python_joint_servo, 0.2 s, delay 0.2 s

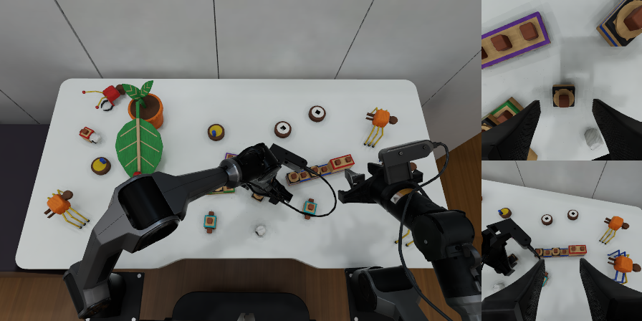R joints 3 41 -34 6 42 -10, 219 -263 245, 68 17 -71, 24 -97 0, 45. L joints -56 130 -92 2 57 -28, 239 -65 42, 0 0 -100, -52 -86 0, 65. Camera -1 -1 854, 38 -1 -93, -2 -100 1
right.servo_j([0.061, 0.722, -0.595, 0.108, 0.738, -0.179])
right.gripper.move(0.045)
left.servo_j([-0.983, 2.265, -1.602, 0.038, 0.994, -0.495])
left.gripper.move(0.065)

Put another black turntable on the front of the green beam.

right.servo_j([0.053, 0.724, -0.601, 0.117, 0.740, -0.191])
left.servo_j([-0.981, 2.290, -1.574, 0.039, 0.937, -0.495])
